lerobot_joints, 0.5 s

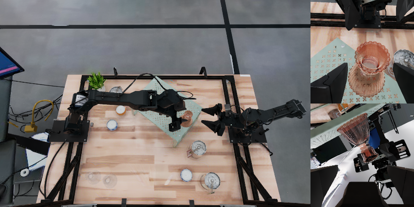R joints 16 11 5 5 28 28, 15 -214 228, 21 98 -2, -86 19 47, 80. L joints 1 116 105 -27 0 0, 18 -123 236, 2 -78 -63, -100 -3 1, 53. Camera -312 11 1056, 43 0 -90, 1 -100 0
{"right_j1.pos": 16.1, "right_j2.pos": 10.5, "right_j3.pos": 4.7, "right_j4.pos": 5.3, "right_j5.pos": 28.3, "right_j6.pos": 27.5, "right_grip.pos": 100, "left_j1.pos": 1.5, "left_j2.pos": 116.2, "left_j3.pos": 105.4, "left_j4.pos": -26.6, "left_j5.pos": -0.1, "left_j6.pos": 0.4, "left_grip.pos": 67}

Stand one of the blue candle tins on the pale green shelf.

{"right_j1.pos": 16.1, "right_j2.pos": 10.5, "right_j3.pos": 4.7, "right_j4.pos": 5.3, "right_j5.pos": 28.3, "right_j6.pos": 27.5, "right_grip.pos": 100, "left_j1.pos": -9.5, "left_j2.pos": 106.2, "left_j3.pos": 91.8, "left_j4.pos": -25.1, "left_j5.pos": -6.3, "left_j6.pos": -4.3, "left_grip.pos": 100}
